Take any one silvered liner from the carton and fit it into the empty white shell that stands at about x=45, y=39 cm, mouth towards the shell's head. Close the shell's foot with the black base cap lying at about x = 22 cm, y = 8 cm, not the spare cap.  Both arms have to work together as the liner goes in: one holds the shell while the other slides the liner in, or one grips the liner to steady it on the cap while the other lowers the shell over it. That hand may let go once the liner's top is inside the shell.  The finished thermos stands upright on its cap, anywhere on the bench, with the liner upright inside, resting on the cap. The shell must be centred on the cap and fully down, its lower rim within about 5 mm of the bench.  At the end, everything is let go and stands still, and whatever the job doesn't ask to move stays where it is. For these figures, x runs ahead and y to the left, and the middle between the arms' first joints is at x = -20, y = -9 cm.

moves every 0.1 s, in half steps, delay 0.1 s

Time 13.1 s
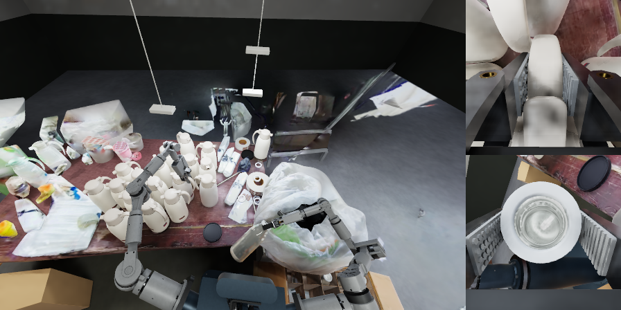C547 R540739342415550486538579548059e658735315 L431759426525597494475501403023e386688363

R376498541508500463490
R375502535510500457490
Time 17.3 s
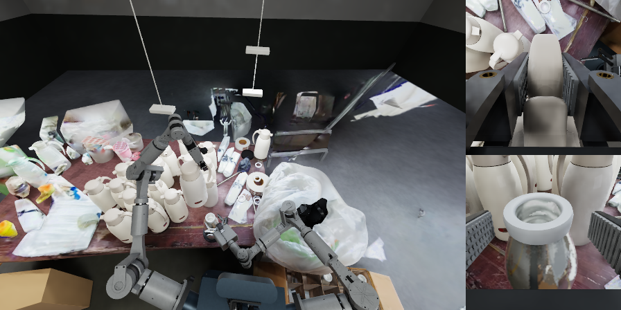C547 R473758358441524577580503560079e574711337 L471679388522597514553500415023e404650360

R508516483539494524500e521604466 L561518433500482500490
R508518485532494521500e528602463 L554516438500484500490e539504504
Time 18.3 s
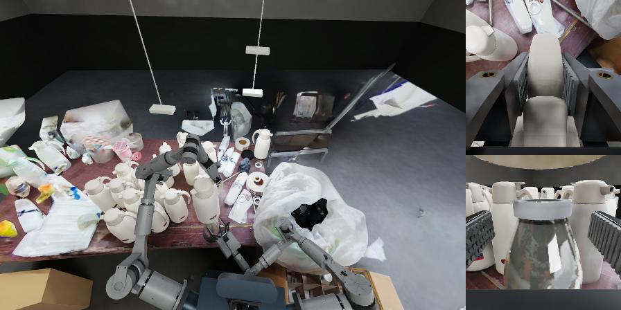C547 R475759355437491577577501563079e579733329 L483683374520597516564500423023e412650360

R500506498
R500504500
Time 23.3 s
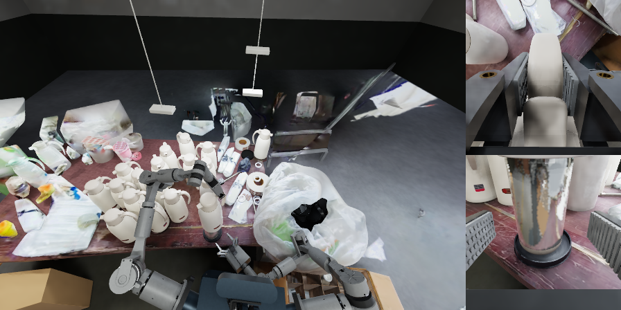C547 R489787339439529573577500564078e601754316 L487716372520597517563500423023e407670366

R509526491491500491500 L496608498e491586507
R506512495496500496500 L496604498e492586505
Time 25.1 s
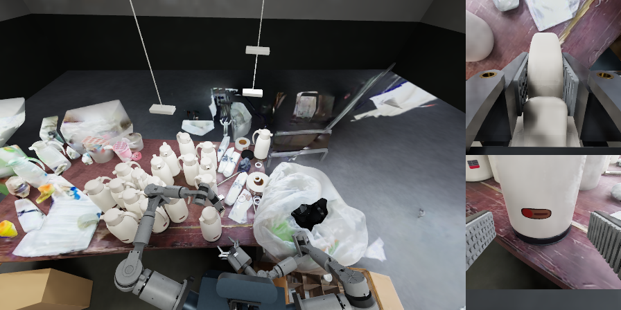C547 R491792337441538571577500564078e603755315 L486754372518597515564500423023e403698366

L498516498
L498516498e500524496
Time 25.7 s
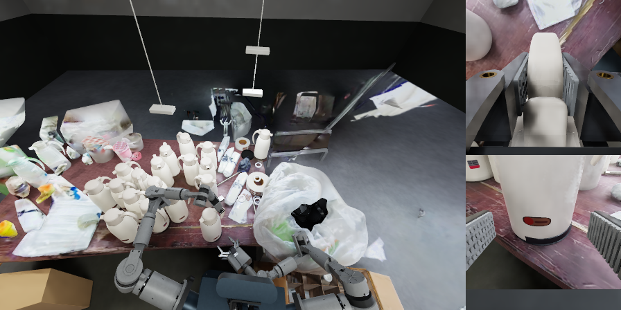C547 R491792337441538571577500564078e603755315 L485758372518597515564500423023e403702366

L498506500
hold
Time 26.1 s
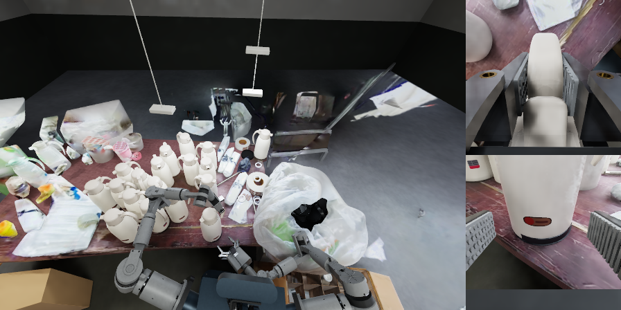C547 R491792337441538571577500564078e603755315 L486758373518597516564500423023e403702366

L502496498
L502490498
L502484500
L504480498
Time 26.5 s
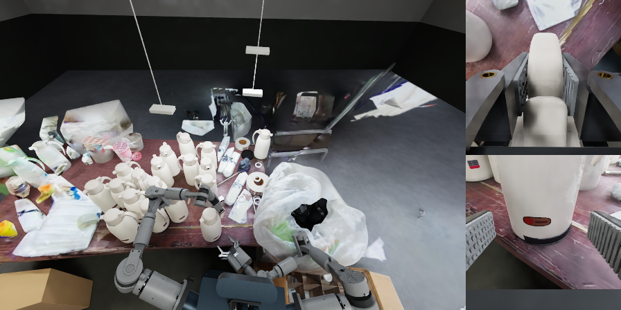C547 R491792337441538571577500564078e603755315 L486757372518597515563500423023e403701366

L504478498
L504478498
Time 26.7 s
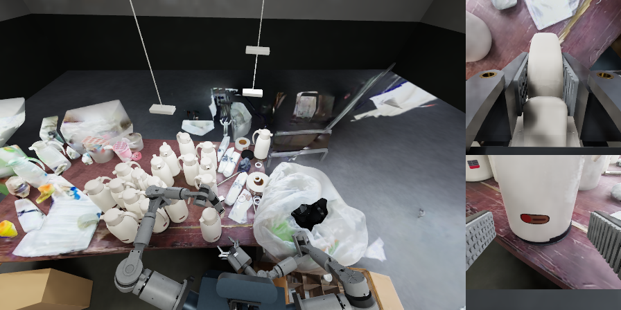C547 R491792337441538571577500564078e603755315 L486755371518597515563501422023e404700366

L504482500
L504486500e508504501
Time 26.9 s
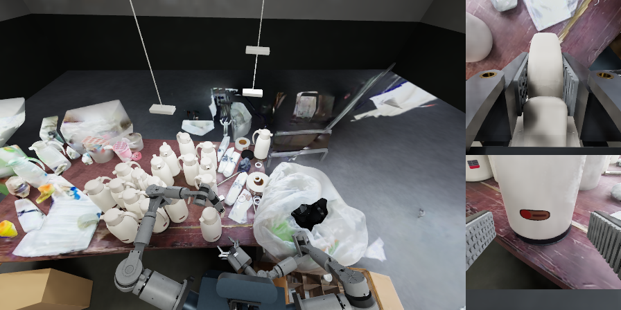C547 R491792337441538571577500564078e603755315 L486754371518597515563501422023e405699366

L502492500e506508499
hold
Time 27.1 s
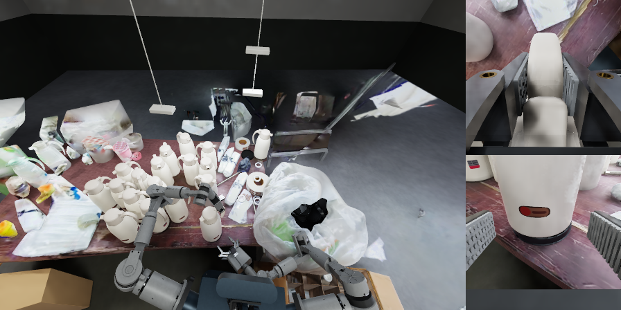C547 R491792337441538571577500564078e603755315 L487752371518597515563500422023e405699366

hold
hold
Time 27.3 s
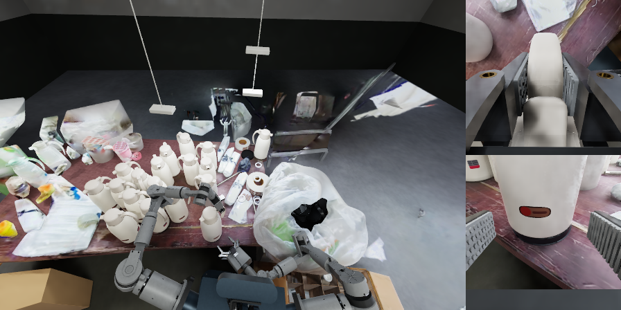C547 R491792337441538571577500564078e603755315 L487752371518597515563500422023e406699366

L500506500
L500514502
L500518502
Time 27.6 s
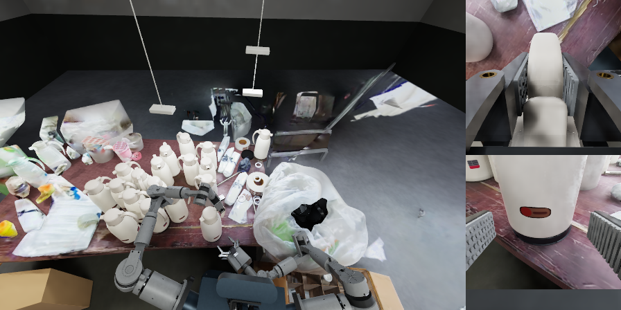C547 R491792337441538571577500564078e603755315 L486754371517597515563501423023e405700366

L500518500
L500516498
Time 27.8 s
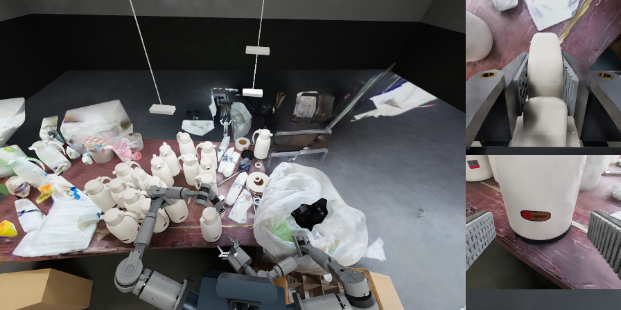C547 R491792337441538571577500564078e603755315 L486755372517597515564501423023e405701366

L500516498
L500514500
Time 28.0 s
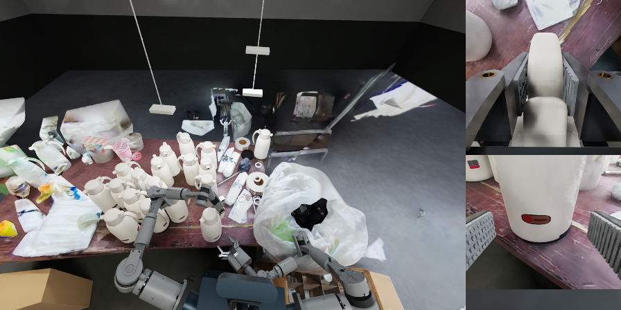C547 R491792337441538571577500564078e603755315 L486757372517597515564501423023e405702366

L500510500
L500508500e502518496
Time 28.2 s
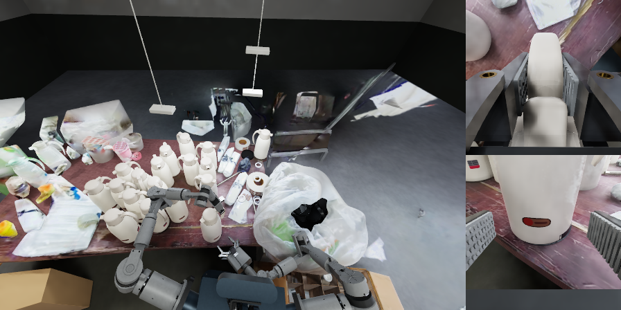C547 R491792337441538571577500564078e603755315 L486758372517597515564501423023e405703366

L500508500e502520496
L502504498
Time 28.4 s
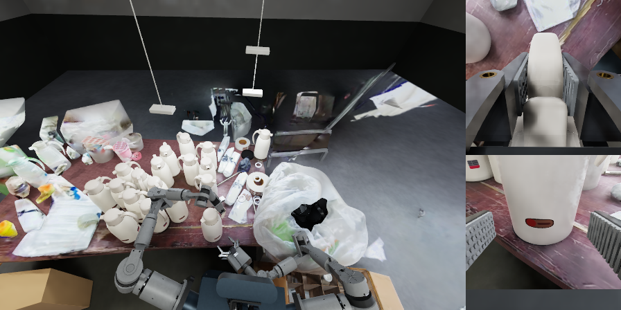C547 R491792337441538571577500564078e603755315 L487758372518597516564501423023e405704365

hold
hold
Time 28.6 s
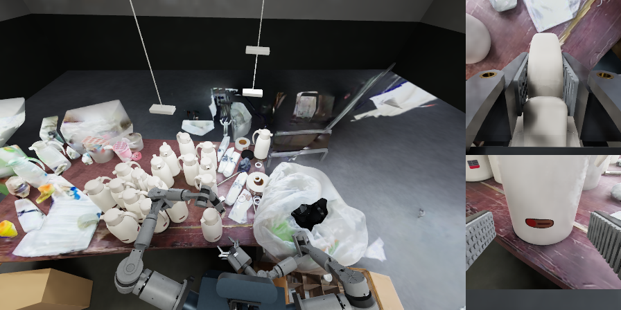C547 R491792337441538571577500564078e603755315 L487758372518597516564501423023e405705365

hold
L500502500500500500529
L500502500500500500529
L500500500500500500526
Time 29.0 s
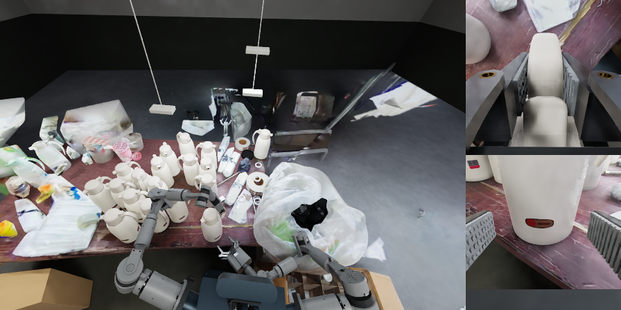C547 R491792337441538571577500564078e603755315 L487758372518597516564501423041e405705365

L500500500500500500510
hold
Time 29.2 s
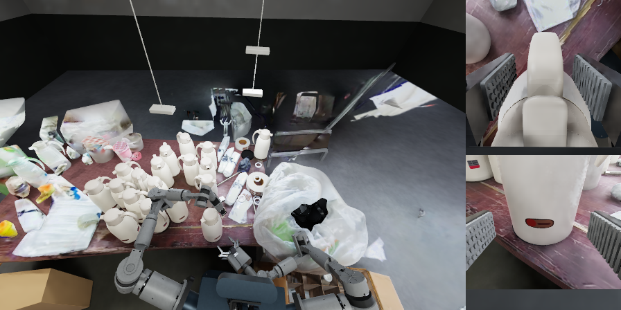C547 R491792337441538571577500564078e603755315 L487758372518597516564501423050e405705365

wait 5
L498490498
L496478496
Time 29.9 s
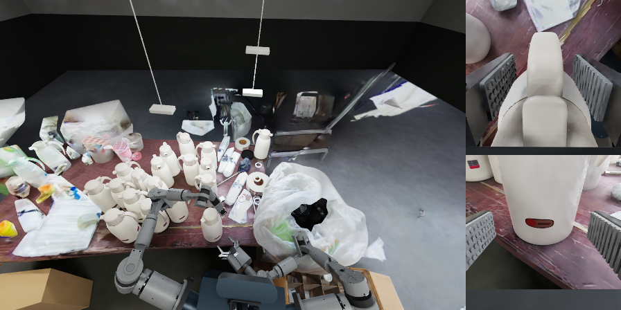C547 R491792337441538571577500564078e603755315 L487758372518597515564500423050e405705365

L493464495
L493452493
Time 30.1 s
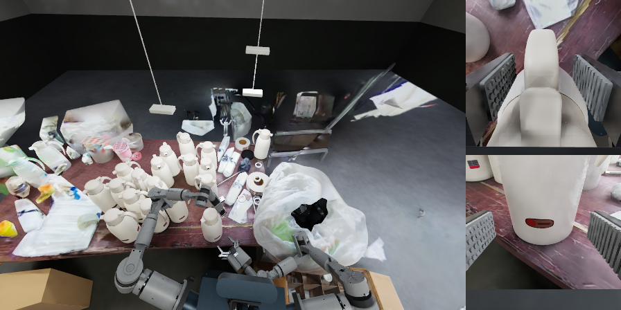C547 R491792337441538571577500564078e603755315 L486755371518597515563500423050e406703366

L491434493
L487420491
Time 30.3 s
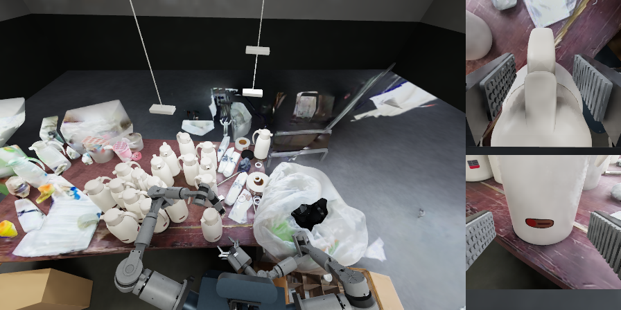C547 R491792337441538571577500564078e603755315 L485749370518597515563500422050e406699367

L487420491e511464505
L489424491e513468505
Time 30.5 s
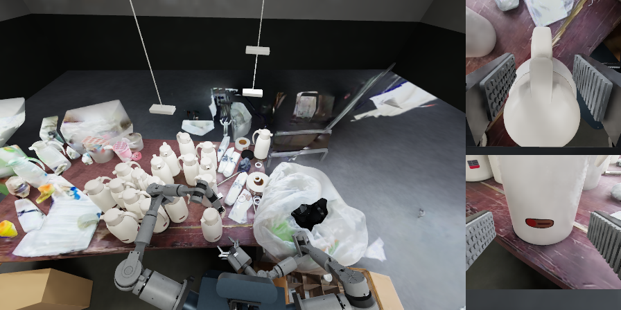C547 R491792337441538571577500564078e603755315 L483740369518597516563501423050e407695367

L495446492
L498466496
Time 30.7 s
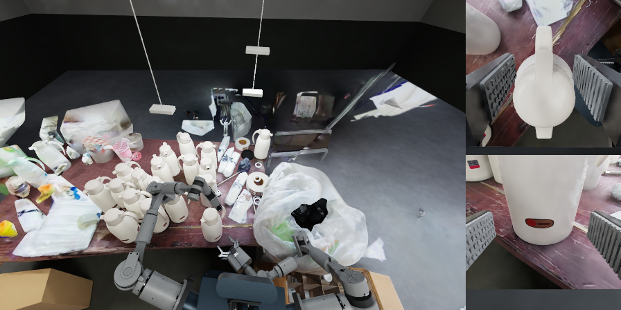C547 R491792337441538571577500564078e603755315 L483733368519597516563501422050e408692368

L498484498
L500494500
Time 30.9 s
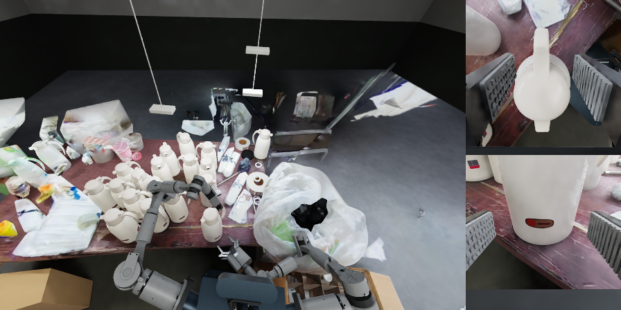C547 R491792337441538571577500564078e603755315 L482732367518597515563501422050e408691368

hold
hold
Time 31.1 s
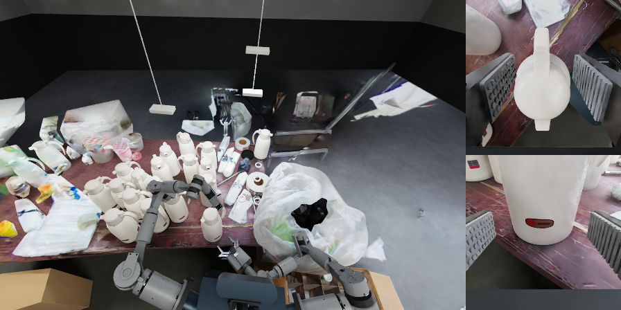C547 R491792337441538571577500564078e603755315 L482732367518597515563501422050e408690368

hold
hold
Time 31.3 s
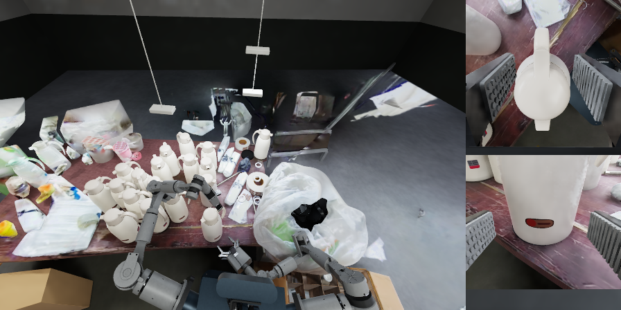C547 R491792337441538571577500564078e603755315 L482732367518597515563501422050e408690368

hold
hold
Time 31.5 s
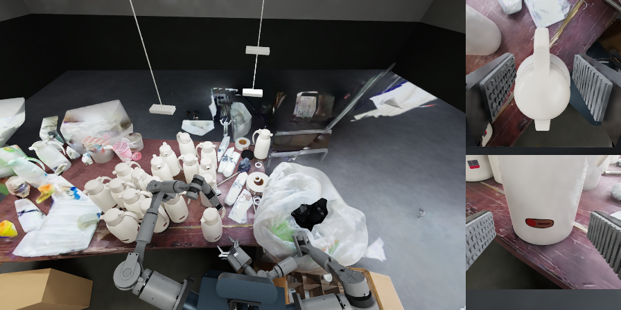C547 R491792337441538571577500564078e603755315 L482732367518597515563501422050e408690368

hold
hold
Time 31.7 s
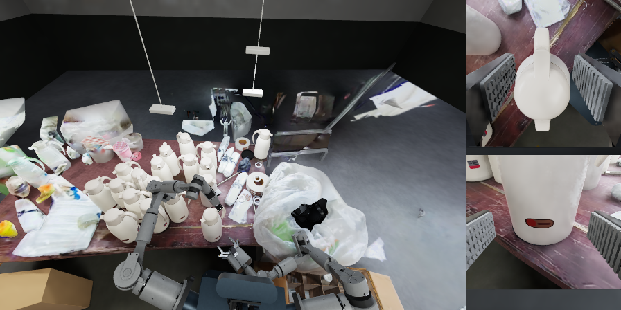C547 R491792337441538571577500564078e603755315 L482732367518597515563501422050e408690368

hold
hold
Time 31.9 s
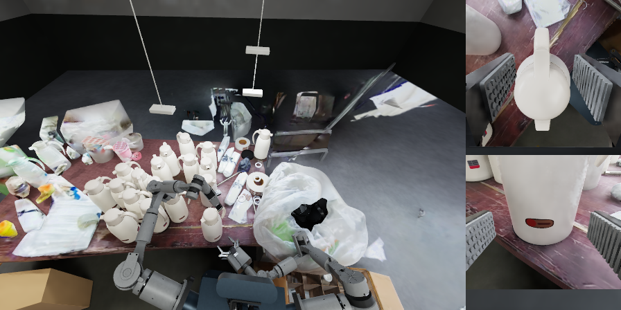C547 R491792337441538571577500564078e603755315 L482732367518597515563501422050e408690368

hold
hold
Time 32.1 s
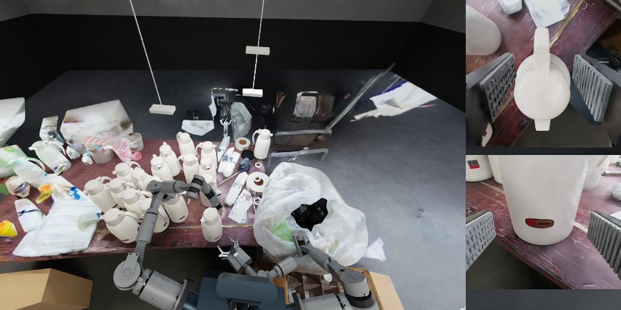C547 R491792337441538571577500564078e603755315 L482732367518597515563501422050e408690368

done
